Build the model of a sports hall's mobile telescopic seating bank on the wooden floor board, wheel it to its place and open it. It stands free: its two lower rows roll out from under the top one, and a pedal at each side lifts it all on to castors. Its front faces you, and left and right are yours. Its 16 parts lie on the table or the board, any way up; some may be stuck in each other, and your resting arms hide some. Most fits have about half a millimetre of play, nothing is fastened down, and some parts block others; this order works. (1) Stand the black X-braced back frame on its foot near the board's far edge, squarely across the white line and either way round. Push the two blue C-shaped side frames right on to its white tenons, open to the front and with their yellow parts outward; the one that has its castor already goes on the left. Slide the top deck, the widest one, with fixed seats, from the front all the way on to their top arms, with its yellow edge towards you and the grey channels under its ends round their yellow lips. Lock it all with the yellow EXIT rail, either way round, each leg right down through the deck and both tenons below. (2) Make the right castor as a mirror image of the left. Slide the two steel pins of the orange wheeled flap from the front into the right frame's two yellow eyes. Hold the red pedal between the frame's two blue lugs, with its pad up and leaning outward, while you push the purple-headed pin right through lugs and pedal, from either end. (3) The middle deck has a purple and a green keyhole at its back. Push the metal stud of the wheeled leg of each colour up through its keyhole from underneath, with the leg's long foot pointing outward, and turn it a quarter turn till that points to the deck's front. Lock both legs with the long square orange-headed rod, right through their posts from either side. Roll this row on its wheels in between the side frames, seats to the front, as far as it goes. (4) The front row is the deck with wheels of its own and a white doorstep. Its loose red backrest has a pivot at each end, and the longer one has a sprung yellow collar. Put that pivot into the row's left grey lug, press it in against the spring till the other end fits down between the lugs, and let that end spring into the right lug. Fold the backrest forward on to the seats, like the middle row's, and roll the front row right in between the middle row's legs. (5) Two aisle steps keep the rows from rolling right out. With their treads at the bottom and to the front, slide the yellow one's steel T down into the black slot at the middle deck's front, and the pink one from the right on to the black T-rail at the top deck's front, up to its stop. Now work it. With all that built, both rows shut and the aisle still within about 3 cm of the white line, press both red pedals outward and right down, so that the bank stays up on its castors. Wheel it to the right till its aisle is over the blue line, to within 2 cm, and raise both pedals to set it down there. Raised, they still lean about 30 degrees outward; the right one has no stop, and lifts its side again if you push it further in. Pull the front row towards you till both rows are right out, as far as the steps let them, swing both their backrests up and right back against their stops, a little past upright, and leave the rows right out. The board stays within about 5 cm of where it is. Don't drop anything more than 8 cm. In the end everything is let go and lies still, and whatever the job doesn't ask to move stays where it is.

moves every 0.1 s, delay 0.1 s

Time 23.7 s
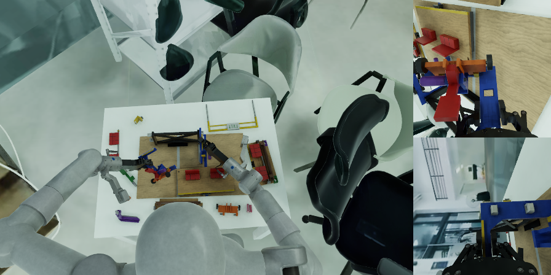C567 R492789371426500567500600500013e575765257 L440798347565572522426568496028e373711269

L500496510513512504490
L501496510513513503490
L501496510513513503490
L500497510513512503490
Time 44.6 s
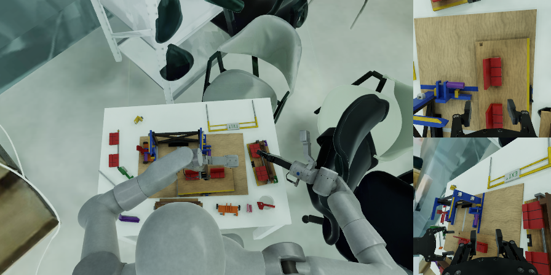C567 R552780353429542556562576521029e616722243 L501793340524595517507516402055e418744291

L502513499493500500500e503493506
L500514500494499500500e500492506
L498511502496499500500
L498509501496499500500
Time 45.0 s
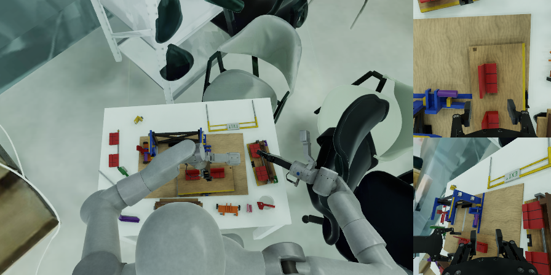C567 R552780353429542556562576521029e616722243 L503797340525596509507507400055e420742294

L500508500496500500500
L501508500495500500500e500492506
L500508500495499499500e499489507
L497506503
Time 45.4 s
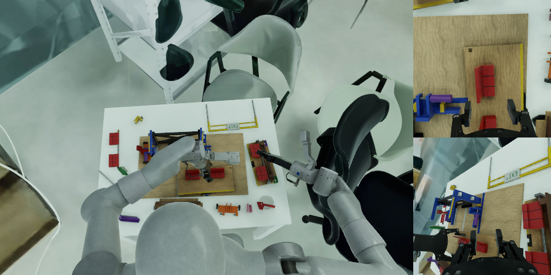C567 R552780353429542556562576521029e616722243 L504800340527596502507500400055e421741295

L497504502
L498502501
L498501500
L499501500
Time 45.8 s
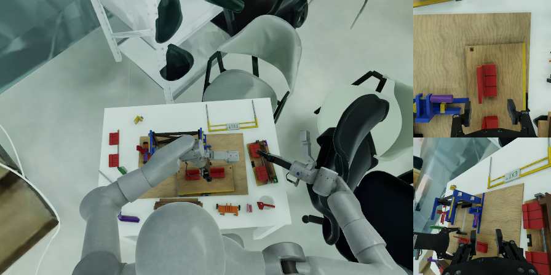C567 R552780353429542556562576521029e616722243 L503801340526596502507500400055e421740295

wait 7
L501509500499500500500
L502516500
L504516499
L504513499e504497503
L504510499e503494505
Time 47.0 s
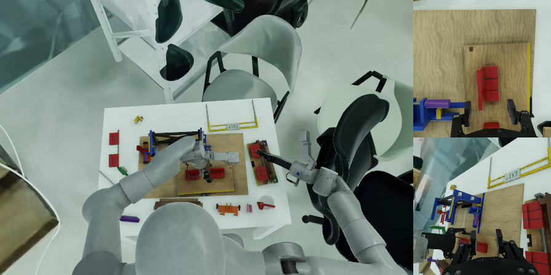C567 R552780353429542556562576521029e616722243 L504807340527596501508499400055e422742295

L500508502
L501507501
L502504500
L503504500
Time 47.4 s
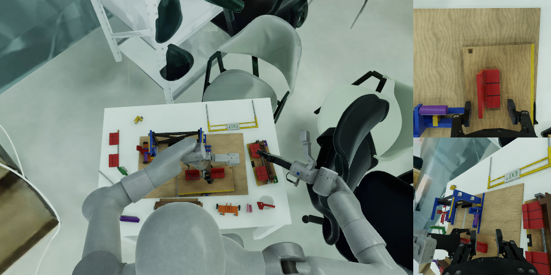C567 R552780353429542556562576521029e616722243 L504810340526597501508499400055e423741295

L503505500
L503506499
L502504499499501501460e502496503
L501501500499501501460e501495504
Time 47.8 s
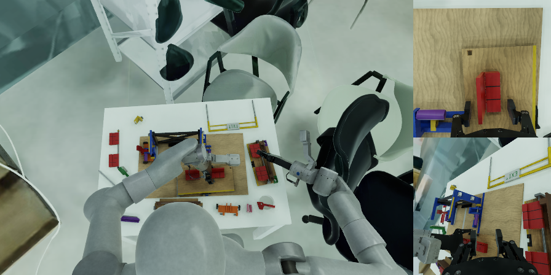C567 R552780353429542556562576521029e616722243 L505812340526597500508498400050e424742295

L500498503501500500460
L500500502501500500470
L500500501501500500470
L500500501501500500470
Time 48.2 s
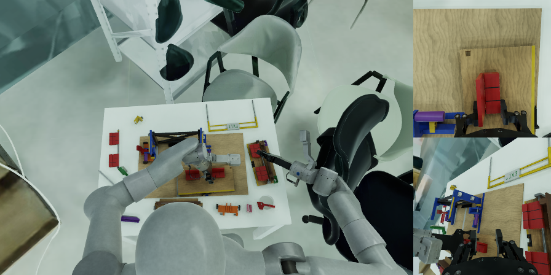C567 R552780353429542556562576521029e616722243 L505812340526597500507498400031e424741296

hold
hold
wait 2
L499487501
L497474502
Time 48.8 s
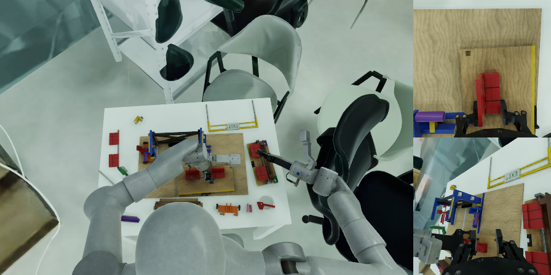C567 R552780353429542556562576521029e616722243 L505811340526597500508498400031e423740296

L490458506
L483449509
L479445512e477459515
L479445511502500501490e478454514
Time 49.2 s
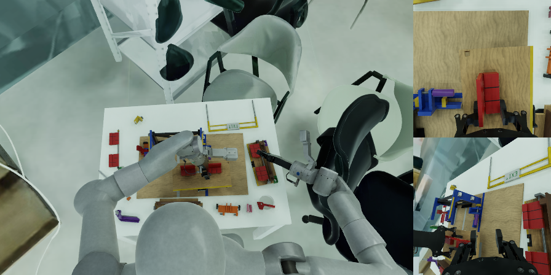C567 R552780353429542556562576521029e616722243 L501796340526597499508497400030e418732299

L476446513503500502490
L476447511
L470469511502501501490
L467489510502502500490e475476494
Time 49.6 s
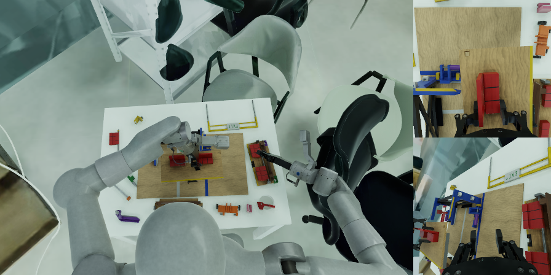C567 R552780353429542556562576521029e616722243 L491776344525597501507499400030e409717302

L468501506500502500490e476480493
L476499507
L487505503501502500490
L492510500
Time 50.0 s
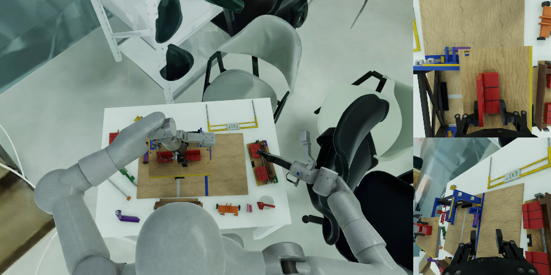C567 R552780353429542556562576521029e616722243 L480776346525597501505499400029e401710300

L492512500e494494497
L494509500500502500490e495490499
L493506502
L495505502
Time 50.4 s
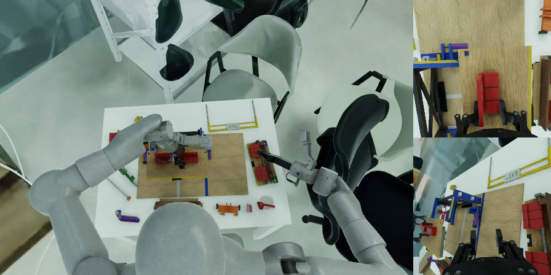C567 R552780353429542556562576521029e616722243 L478781346525597500502500400029e399709298

L496505501
L495506501501501499490
L495506501e496494498
L497504500e498492500
